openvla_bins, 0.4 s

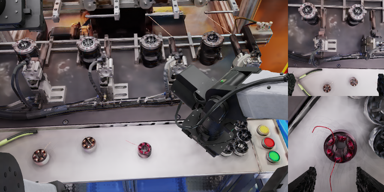R 142 111 647, 2 45 89, 73 60 -32, 48. L -230 -124 469, -2 12 99, 100 -6 2, 94. Camera 622, 0 -60 -80

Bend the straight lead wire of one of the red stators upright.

123 126 122 163 159 102 131 128 128 128 128 128 128 255
